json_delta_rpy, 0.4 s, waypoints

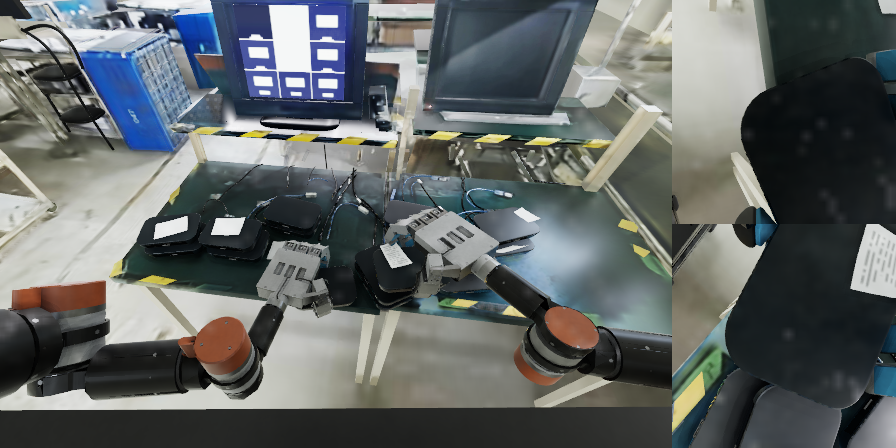R 495 -173 122, 0 0 -100, -100 3 0, 89, tips -99 -44 147, -138 -167 143, -100 -169 142, -67 -177 139. L 500 55 27, 0 0 -100, 97 25 1, 91, tips -102 43 145, -132 166 143, -95 170 143, -60 173 138. Base. Head 0 47. Camera 129 -1 679, 68 1 -73, 0 -100 -1

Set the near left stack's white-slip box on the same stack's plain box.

{"right": {"position": {"x": -0.1, "y": -0.2, "z": -0.1}, "grip": 0.61, "thumb": {"thumb_x": 0.1, "thumb_y": -0.5, "thumb_z": -0.2}, "index": {"index_x": -0.3, "index_y": -0.4, "index_z": -0.1}, "middle": {"middle_x": -0.1, "middle_y": -0.2, "middle_z": 0.0}, "ring": {"ring_x": 0.1, "ring_y": 0.2, "ring_z": 0.0}}, "left": {"position": {"x": -2.3, "y": 1.1, "z": -0.7}, "rotation": {"roll": 0.2, "pitch": 0.4, "yaw": 0.0}, "grip": 0.85, "thumb": {"thumb_x": 0.4, "thumb_y": 0.4, "thumb_z": -0.1}, "index": {"index_x": -4.0, "index_y": 6.1, "index_z": -1.2}, "middle": {"middle_x": -8.4, "middle_y": 14.0, "middle_z": -1.2}, "ring": {"ring_x": -11.9, "ring_y": 21.7, "ring_z": 0.9}}}
